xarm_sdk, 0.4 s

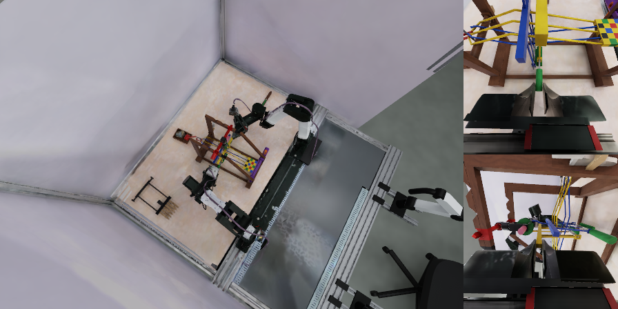R 351 -74 175, 43 90 2, 4 0 -100, 12. L 338 125 77, 8 -93 -37, -100 -8 -2, 15. Camera 128 300 1298, 15 -24 -96, -84 -54 1
right.set_servo_cartesian([350.6, -74.1, 175.3, -89.0, -2.2, -25.6])
right.set_gripper_position(113)
left.set_servo_cartesian([337.9, 125.5, 76.9, -177.4, -68.4, -88.1])
left.set_gripper_position(141)

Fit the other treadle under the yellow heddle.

right.set_servo_cartesian([350.7, -74.2, 175.4, -89.0, -2.3, -25.6])
right.set_gripper_position(0)
left.set_servo_cartesian([338.8, 120.2, 77.4, -176.9, -67.9, -88.2])
left.set_gripper_position(0)
